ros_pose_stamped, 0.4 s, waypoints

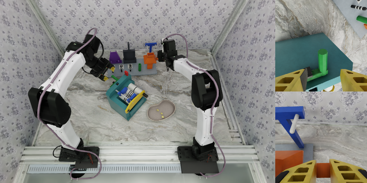R 582 -162 145, 81 7 -58, 8 -100 -1, 14. L 375 152 209, 18 -38 -91, 71 -58 39, 40. Camera -112 -3 855, 50 1 -86, 0 -100 -1
right_pose: {position: {x: 0.5816, y: -0.1620, z: 0.1449}, orientation: {x: -0.889, y: -0.034, z: -0.456, w: 0.023}}
right_gripper: {position: 0.0141}
left_pose: {position: {x: 0.3748, y: 0.1524, z: 0.2094}, orientation: {x: 0.890, y: 0.401, z: 0.006, w: 0.218}}
left_gripper: {position: 0.0402}

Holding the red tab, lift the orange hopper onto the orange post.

right_pose: {position: {x: 0.5772, y: -0.1657, z: 0.1201}, orientation: {x: -0.906, y: -0.035, z: -0.421, w: 0.019}}
right_gripper: {position: 0.0000}
left_gripper: {position: 0.0396}
